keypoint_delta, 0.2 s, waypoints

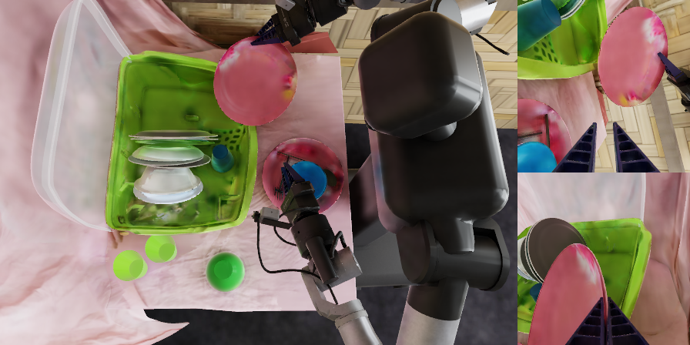R -14 986 631, -90 35 -28, -23 15 96, 5. L 61 1076 331, -37 21 91, 24 -92 31, 19. Camera 1261, 0 96 28, 100 0 0

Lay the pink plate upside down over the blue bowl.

R504498491505500491505499480 L499504505501490501498499500
